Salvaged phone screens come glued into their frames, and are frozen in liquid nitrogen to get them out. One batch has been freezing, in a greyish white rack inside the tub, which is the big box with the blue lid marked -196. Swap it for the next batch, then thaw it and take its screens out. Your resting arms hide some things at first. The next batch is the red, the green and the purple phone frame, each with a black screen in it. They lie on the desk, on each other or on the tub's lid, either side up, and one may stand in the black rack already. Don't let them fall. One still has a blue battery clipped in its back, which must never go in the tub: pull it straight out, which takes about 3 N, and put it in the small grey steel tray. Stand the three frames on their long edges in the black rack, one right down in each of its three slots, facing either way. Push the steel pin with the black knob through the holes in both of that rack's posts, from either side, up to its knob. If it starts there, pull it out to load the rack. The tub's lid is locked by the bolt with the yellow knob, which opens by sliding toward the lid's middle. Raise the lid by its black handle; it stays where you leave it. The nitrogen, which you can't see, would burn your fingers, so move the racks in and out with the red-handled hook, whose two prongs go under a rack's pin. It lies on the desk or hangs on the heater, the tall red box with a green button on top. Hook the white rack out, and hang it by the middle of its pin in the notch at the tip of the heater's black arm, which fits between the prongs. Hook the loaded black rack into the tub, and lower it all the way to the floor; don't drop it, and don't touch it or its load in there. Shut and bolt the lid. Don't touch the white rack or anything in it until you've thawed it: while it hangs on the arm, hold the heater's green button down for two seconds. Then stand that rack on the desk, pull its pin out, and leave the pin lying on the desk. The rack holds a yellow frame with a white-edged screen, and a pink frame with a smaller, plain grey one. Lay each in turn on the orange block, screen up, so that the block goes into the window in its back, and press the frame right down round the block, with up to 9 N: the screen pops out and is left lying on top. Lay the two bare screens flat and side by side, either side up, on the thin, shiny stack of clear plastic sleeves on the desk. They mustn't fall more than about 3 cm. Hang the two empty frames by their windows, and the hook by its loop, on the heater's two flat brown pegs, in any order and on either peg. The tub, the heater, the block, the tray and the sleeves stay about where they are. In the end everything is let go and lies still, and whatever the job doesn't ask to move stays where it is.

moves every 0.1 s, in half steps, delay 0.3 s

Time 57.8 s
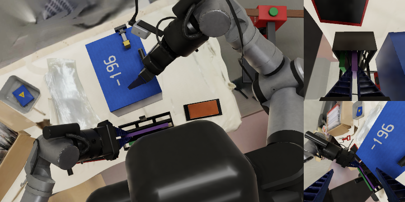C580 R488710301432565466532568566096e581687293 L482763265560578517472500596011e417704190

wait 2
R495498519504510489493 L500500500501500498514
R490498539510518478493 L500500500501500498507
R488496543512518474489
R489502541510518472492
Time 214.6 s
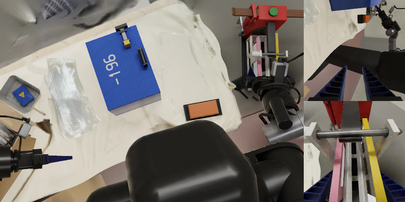C580 R596759325501559581600500498088e608694208 L439739247589544512543410505036e399681188

Re437534492
Re436532495
Re444526501
hold
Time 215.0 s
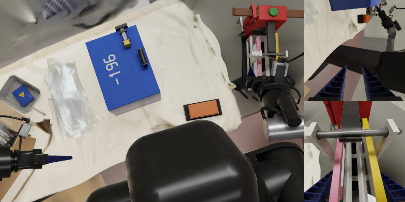C580 R596759325501558581600500498088e596701205 L439739247589544512543410505036e399681188

hold
hold
hold
R499488497
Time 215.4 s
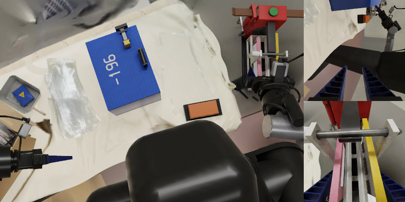C580 R596759325502558581600500498088e587705204 L439739247589544512543410505036e399681188

R500474496
R497476469e525468467
R494482447503498499490e525448443
R492492459
R467482479498490499490
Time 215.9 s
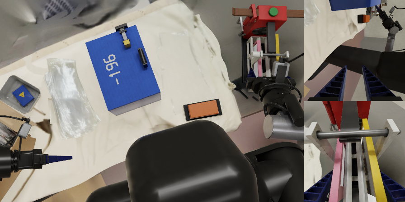C580 R596758323502560580600501497088e587704203 L439739247589544512543410505036e399681188

R440470484496482499490
R430470481496480499490e536470490
R433470479496478499490e549464495
R430472476494472500490
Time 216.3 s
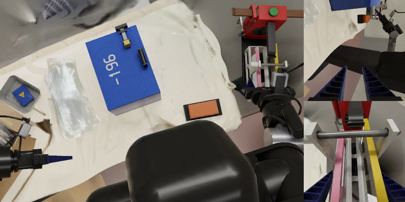C580 R592757314499562578600500501088e591697196 L439739247589544512543410505036e399681188

R440476482496476500490
R446476478498472499490
R444476467498466499490
R449476464498462499490
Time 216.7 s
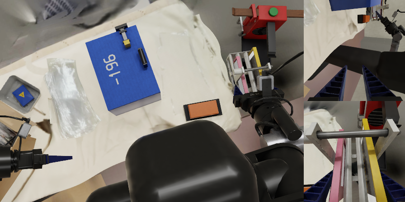C580 R579753308487567573599500517088e599691195 L439739247589544512543410505036e399681188

R456478464498460499490
R463480463500460500490
R465482463502460501490
R467484462502460501490
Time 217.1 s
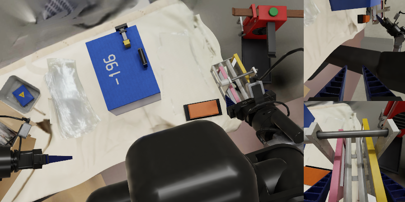C580 R569750301471569566591500541088e610680197 L439739247589544512543410505036e399681188

R465486462500462500490
R461488462500462500490
R454486464502460501490
R449488466501460503490
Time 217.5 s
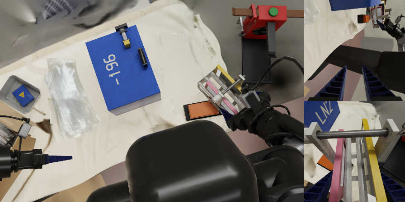C580 R562747293453570554576500565088e623664206 L439739247589544512543410505036e399681188

R444490467499460502490
R438490471501460503490
R433488473502460505490
R426490475502460505490
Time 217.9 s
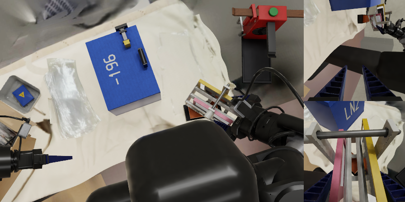C580 R554746285440571538554500584088e631653221 L439739247589544512543410505036e399681188

R425492479500460504490
R447492487500476504490
R451492488503476503490e495528537
R435494480500468504490
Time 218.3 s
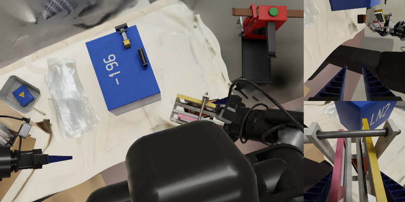C580 R541745279431570519528501596088e633652238 L439739247589544512543410505036e399681188

R446490491502476505490
R446496491502480505490
R434504482500474504490
R444496490502480505490
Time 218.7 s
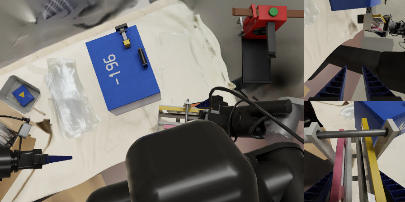C580 R531745275428569505509501600088e632659249 L439739247589544512543410505036e399681188

R447504493502484505490
R437514487500484504490
R440508489502486507490
R445516492502492507490
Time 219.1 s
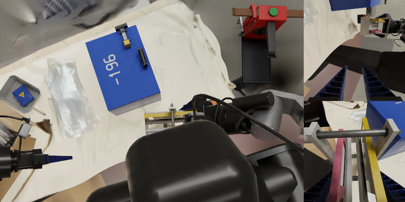C580 R521746273427568495494501600088e628671254 L439739247589544512543410505036e399681188

R441530491
R436530489500498506490
R438532490500498506490
R441538493500502504490
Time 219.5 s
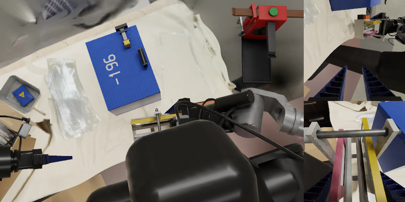C580 R510751271426567489486500599088e621684256 L439739247589544512543410505036e399681188

R445534492
R458522493499502504490
R465518496
R468518499500502504490
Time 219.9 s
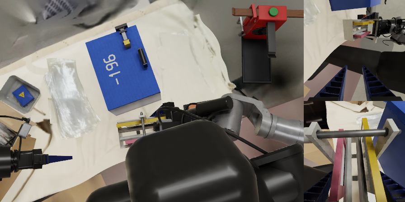C580 R498760269425565490486499599088e611697254 L439739247589544512543410505036e399681188

R471514498502502507490
R475510499
R484504498
R489502500
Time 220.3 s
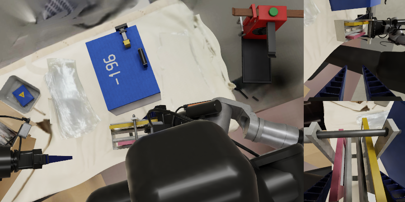C580 R493765268424564490487500599088e606702253 L439739247589544512543410505036e399681188

R490504503
R491504501
R491504501
R491504501
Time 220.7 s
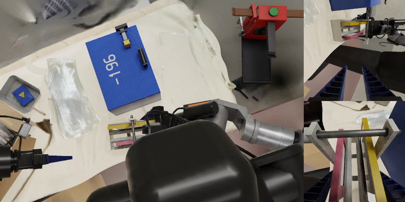C580 R491768268423564491488500599088e604704252 L439739247589544512543410505036e399681188

R491504501
R494500500
R496498500
R497498501
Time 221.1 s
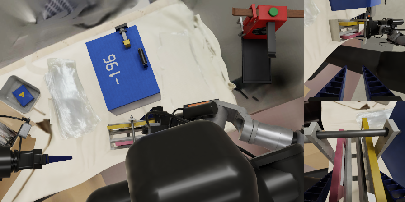C580 R490770268423563491488500599088e603705252 L439739247589544512543410505036e399681188

R497498501
hold
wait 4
R498498499500500500514 L529504502503496499500
R498498499500500500506 L558508504504494501500
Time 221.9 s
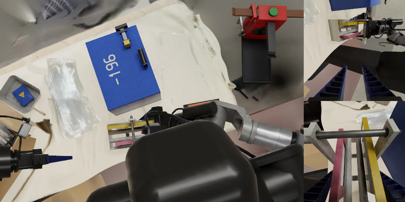C580 R490770268423563491488499599088e603705252 L439739247589544512543410505036e399681188

L564508500502494501500
L564508500504494501500
L570510500504494501500
L564508500504496501500
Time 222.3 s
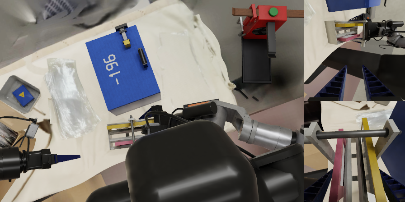C580 R490770268423563491488499599095e603705252 L446740248589544516543410505036e401682184

L564508500503494503500
L563510502503494503500
L560508499504496501500
L537504499e518516485
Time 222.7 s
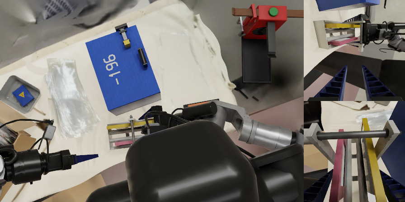C580 R490770268423563491488499599094e603705252 L459742249587544521544411505036e404683179

L530504498502498501500e518514487
L529504502
L530504500502498501500
L525504501
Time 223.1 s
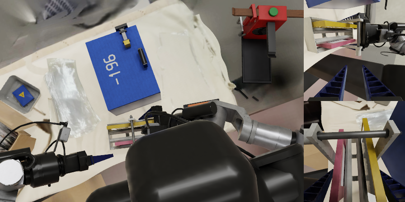C580 R490770268423563491488499599094e603705252 L469743249586545525545411505036e407686175

L522504499500498500500
L517504500
L513504500500498500500
L513504500
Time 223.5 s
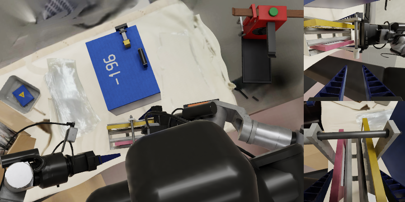C580 R490770268423563491488499599094e603705252 L475744250585545527546411505036e409687174

L513504500501498503500
L513502500
L509502499
L503502499
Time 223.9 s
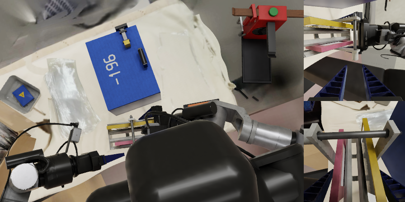C580 R490770268423563491488499599094e603705252 L477744250585545528546411505036e410688173

hold
hold
hold
L524516509
